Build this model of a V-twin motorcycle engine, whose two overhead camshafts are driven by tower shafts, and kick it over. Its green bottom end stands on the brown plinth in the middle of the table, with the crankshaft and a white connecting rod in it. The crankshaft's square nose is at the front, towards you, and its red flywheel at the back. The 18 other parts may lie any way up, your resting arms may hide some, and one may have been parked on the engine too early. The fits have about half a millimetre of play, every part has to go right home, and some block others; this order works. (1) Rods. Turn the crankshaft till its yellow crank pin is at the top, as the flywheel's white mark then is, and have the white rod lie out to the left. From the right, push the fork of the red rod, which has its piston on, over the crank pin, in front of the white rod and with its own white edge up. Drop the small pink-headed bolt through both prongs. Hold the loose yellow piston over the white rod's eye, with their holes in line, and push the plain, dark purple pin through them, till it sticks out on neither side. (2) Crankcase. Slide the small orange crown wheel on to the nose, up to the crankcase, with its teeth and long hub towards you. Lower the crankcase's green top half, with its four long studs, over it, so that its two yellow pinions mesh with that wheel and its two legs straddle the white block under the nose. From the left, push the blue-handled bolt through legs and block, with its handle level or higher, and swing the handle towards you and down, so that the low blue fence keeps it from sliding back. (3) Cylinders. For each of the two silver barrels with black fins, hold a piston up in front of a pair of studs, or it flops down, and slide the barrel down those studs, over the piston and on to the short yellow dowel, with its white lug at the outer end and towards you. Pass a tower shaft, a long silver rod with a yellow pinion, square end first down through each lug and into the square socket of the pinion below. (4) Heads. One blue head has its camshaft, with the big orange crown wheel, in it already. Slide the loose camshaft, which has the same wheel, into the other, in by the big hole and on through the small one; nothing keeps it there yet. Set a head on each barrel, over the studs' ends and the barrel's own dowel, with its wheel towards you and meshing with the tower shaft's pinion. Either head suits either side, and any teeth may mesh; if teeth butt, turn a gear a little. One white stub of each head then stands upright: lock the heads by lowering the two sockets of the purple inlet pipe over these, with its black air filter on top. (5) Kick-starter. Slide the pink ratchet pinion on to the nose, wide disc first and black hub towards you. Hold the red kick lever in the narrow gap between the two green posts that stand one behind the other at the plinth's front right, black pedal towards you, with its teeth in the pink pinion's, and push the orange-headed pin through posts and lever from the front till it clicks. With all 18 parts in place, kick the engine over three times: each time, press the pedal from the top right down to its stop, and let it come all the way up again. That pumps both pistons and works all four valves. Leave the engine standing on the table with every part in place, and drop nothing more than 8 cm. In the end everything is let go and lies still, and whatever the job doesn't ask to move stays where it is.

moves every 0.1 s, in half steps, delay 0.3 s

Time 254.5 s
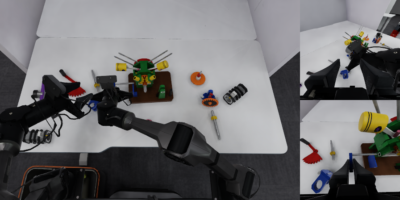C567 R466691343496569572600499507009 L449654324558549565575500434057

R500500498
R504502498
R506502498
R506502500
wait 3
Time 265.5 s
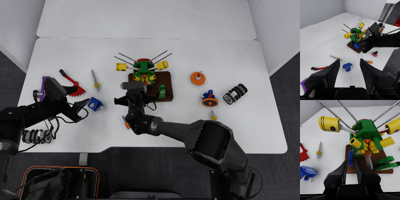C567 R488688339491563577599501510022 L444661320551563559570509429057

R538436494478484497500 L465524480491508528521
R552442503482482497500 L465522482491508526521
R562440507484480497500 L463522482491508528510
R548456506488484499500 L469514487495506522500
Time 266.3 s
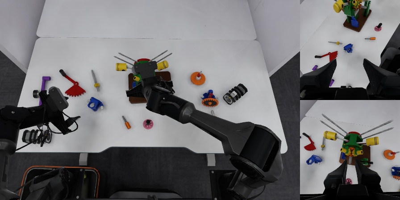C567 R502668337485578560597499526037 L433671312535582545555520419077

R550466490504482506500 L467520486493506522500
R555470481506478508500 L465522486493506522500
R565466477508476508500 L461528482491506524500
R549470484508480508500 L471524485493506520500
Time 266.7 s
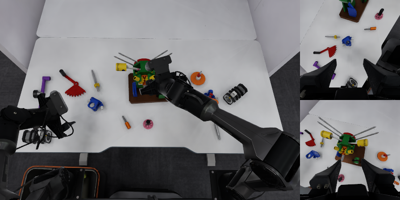C567 R513663337479579558593499536059 L429675309526588539549522416077

R549472480510480510500 L471528483491506520500
R555476475513480511500 L467530480489508523500
R565476469515478513500 L461536476487510525500
R543478478513484511500 L471528483491508518500
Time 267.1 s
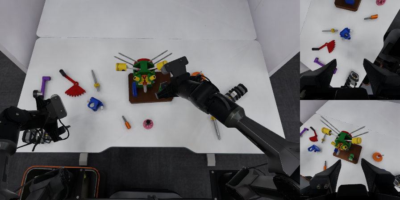C567 R524659334470576557589500546059 L424678306517592534543524413077

R545478482517482513500 L465532480487510521500
R555476483521482517500 L457538476485512527500
R545478488521484515500 L463532480487510523500
R539478486527484517500 L457536476485514527500
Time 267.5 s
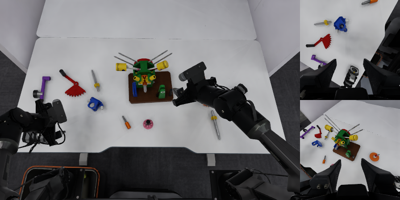C567 R534658329461572557584502555059 L419683303509596528536523410077

R543484482531484521500 L451542472481516531500
R541488480531484519500 L441546471478520535500
R527488481531486519500 L439544473478522535500
R512484489521490513500 L455528484485518525500
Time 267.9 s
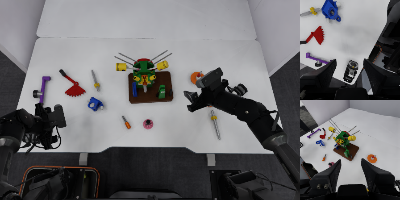C567 R544657326451562561579502562059 L412689298497598518527518405077

R502484494512494509500 L459522490487516523500
R496484498506498506500 L462520494487516521500
R496488500504500506500 L460520494487516521500
R496490502 L470514495491514516500
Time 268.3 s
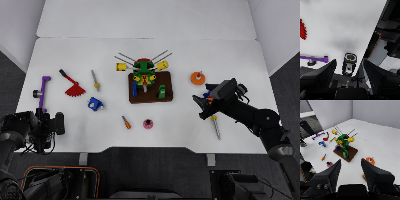C567 R548656324443551565575499566059 L404694294484598508515511402077

R496490502 L476508499493512514500
R498490500 L478506503495510512500
R498494500 L478506505494510510500
L478504507496508510500
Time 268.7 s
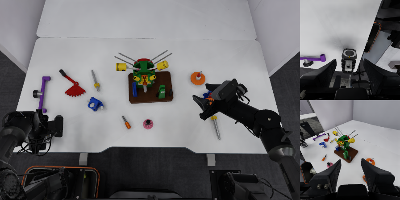C567 R548656324443549566575500566059 L399696293475597503508505400077

L478502507496508510500
L478500509498508510500
L481500511498508510500
L486500511500506508500
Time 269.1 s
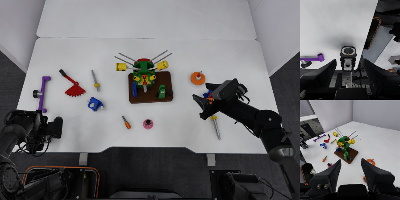C567 R548655324442548566575500566059 L396697292470595500504502400077

L490498510502504504500
L495498512
L496498510
L497498512
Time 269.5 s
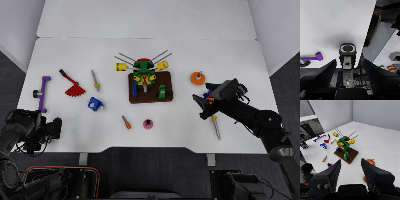C567 R547655324442548566575500566059 L394697292467594499502500400077

L497498512
L496498510
L498498506
hold
hold
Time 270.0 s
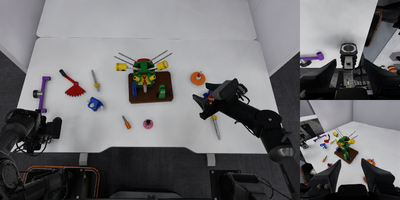C567 R547655324442548566575500566059 L394697293467594501502501400077

hold
L496512500
L492520502
L492526500
L494522496
L496520490
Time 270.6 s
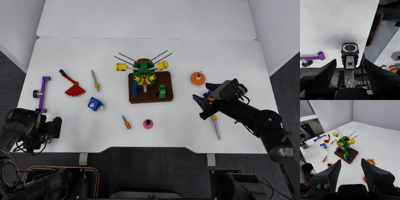C567 R547655324442548566575500566059 L393698294466594502499502400077

L497520488
L497520486
L497522488
L497522488
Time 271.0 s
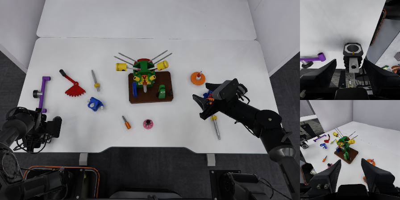C567 R547655324442548566575500566059 L391701296466594503499503400077

L499518486
L501512486
L503508486
L503506486
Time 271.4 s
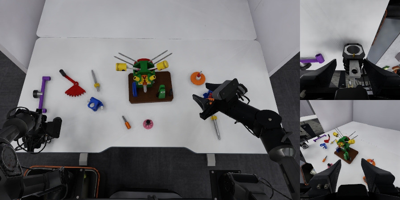C567 R547655324442548566575500566059 L390703296466594503499503400077

L503506486
L503506486
L503504488
L502502494
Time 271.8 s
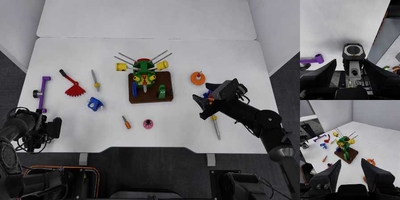C567 R547655324442548566575500566059 L390703296466594503499502400077

hold
hold
L500500500500500500460
L500500500500500500460
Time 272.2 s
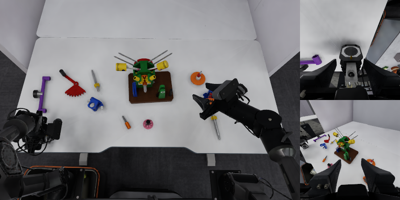C567 R547655324442548566575500566059 L391704294466594502500502400077

L500500500500500500460
L500500500500502500460
L500500500500502500460
L500500500500500500460
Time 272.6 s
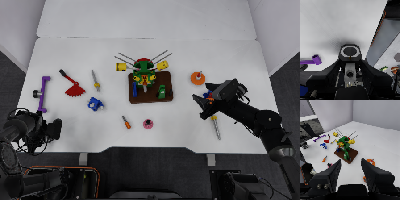C567 R547655324442548566575500566059 L391704294466594501500501400054

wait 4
R485498519492510508500 L500476500
R470494539483520519500 L502452500
R459494556475530529500 L501442528514490499490
R461496564474536533500 L501444556530480497490
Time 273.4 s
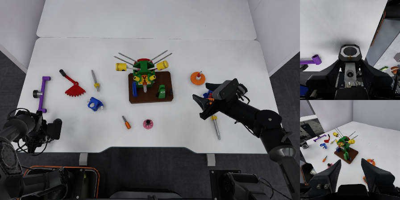C567 R547655324442548566575500566059 L391704294466594502500502400054

R457496564474538533500 L502446578540474496490
R455496562476538533500 L504446584544472494490
R453498560475540531500 L506444584544472494490
R451502556475540531500 L508442588546472492490
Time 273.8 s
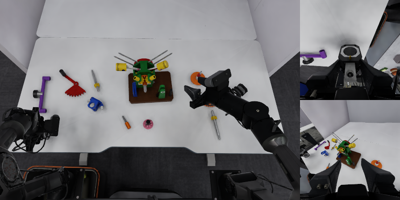C567 R539653333444548568582520553059 L391697298468594507507510401054

R449506555478540533493 L512440586546474492490
R448508553479540531493 L514438583546476490490
R448512549481538531500 L516438581543478488490
R450514544481540531500 L518436579543478488490
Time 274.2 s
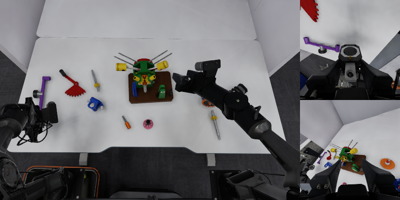C567 R529652341450547572585541532056 L392691309469593521524529407054

R450518540483540531500 L520436577543478486490
R448518541485538531500 L522434575543480486490
R448518539489538531500 L524432575543480484490
R448516535491536528500 L526430575543480482490
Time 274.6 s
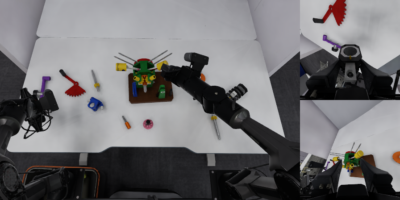C567 R519654348457548576581558509053 L395685318472590534538543418054

R449516530491538530500 L530428573543480480490
R449516526493538530500 L531428571543482480490
R451514520496538532500 L533428566543482478490
R453512516496538534500 L533428564541482478490
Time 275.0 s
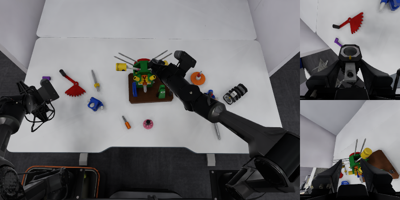C567 R508657353464546581569571490053 L399678327476586546551551431054

R454508510498538534500 L539426564543484474490
R454506508500538536500 L543424566543484472490
R456506500500536536500 L551422566543484468490
R458506496502536536500 L555422563542484464490
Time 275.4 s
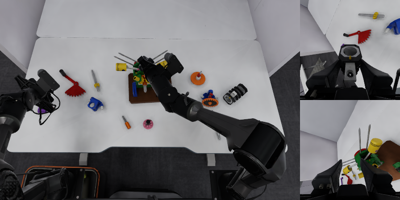C567 R499659356472543586552582476053 L404672334480580556564554446054

R460510492502536538500 L557422561542484462490
R461512488504536538500 L557424557542486462490
R465520488504534538500 L559424553540484460490
R467524488506534536500 L561424551538484458490
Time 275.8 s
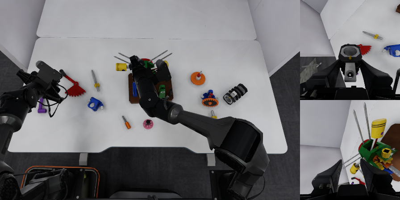C567 R490660355480538590528590468053 L412667341489574567578548460054

R470536491508534538500 L560428547536482456490
R470544495510534538500 L558432543534482456490
R480542503510526532500 L556436539532482456490
R488534507509520524500 L554442535530482457490
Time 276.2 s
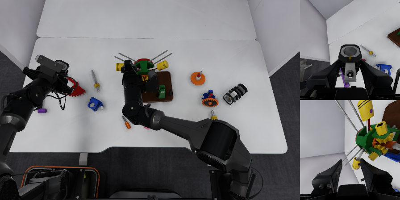C567 R482665353489533594503594467053 L421661347497566575590534473054

R496514506509512512500 L554450531526484457490
R500498506508506504500 L555458527524484455490
R502490502508502500500 L559466523522484453490
R502490502506502498500 L561468521520484449490
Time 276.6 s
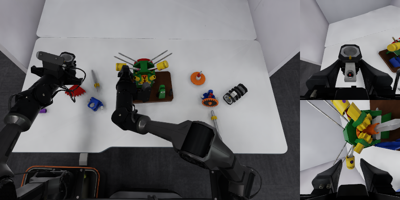C567 R479672353496531595484594469053 L430656351504556583598515485054

R502492502506502498500 L563466519519486447490
R502492502506502498500 L565464519519488445490
R502496500 L567462517519490447490
L569460515519492447490
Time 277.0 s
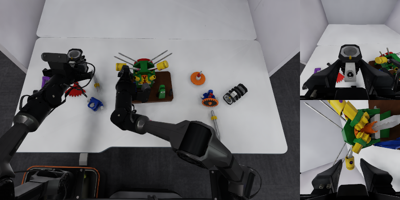C567 R479672353496530595483594470053 L440654353509550586599490495054

L565458513519490447490
L557456513519488447490
L547454514518484449490
L539452514518482451490
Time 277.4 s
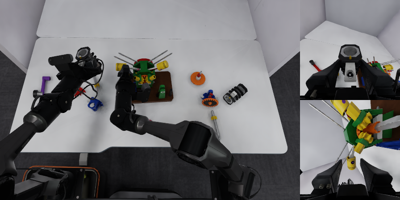C567 R479671353497528596484595472053 L450653354517542589593464499054

L529452513516484457490
L521452511514486463490
L518452509515488469490
L518452509515490473490
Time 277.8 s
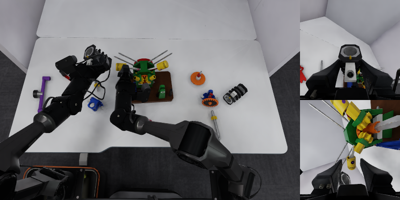C567 R479671353497528596484595472053 L456651355518534592581442505054

L512456509515492481490
L510464510514496489490
L514470509512498493490
L514472509512498495490
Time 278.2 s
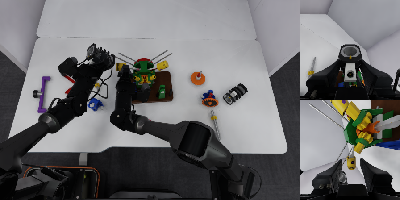C567 R479671353497528596484595472053 L458649356517530594573432509054

L516474509512498495490
L514474509512498495490
L512472509512500497490
L508470508512500497490
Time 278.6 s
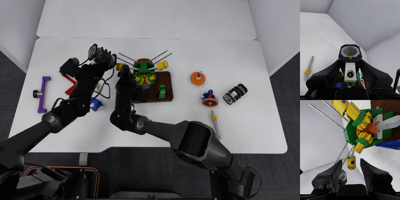C567 R479671353497528596484595472053 L460650356517529594571430509054

L508470506510500498490
L508468506510500498490
L508468506510500498490
L508468506510500498490
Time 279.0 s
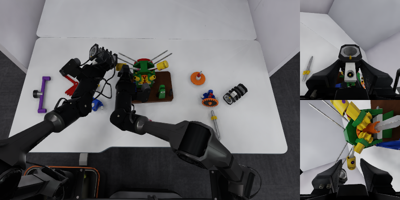C567 R479671353497528596484595472053 L460650356516529594571430509054

L506472506510500498490
L502476506508500498490
L500482504
L500490502
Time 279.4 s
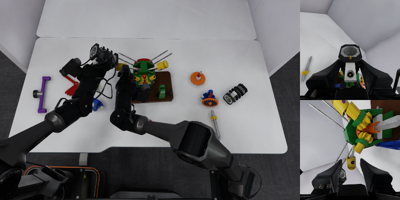C567 R479671353497528596484595472053 L461649356517527595571430507054

L500494500
L500496500
hold
hold
